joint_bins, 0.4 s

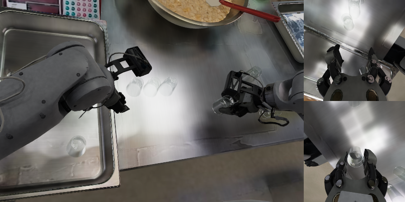R joints -49 -23 46 -104 -25 -32 56, 411 -254 68, 22 44 -87, 89 -46 0, 47. L joints 34 -44 -32 -109 28 -8 -67, 416 100 112, 25 -40 -88, -87 -49 -2, 77. Camera 151 196 704, 37 -29 -88, -11 -96 26

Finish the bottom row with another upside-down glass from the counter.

142 98 122 142 123 140 145 85 141 160 124 97 124 131 134 166
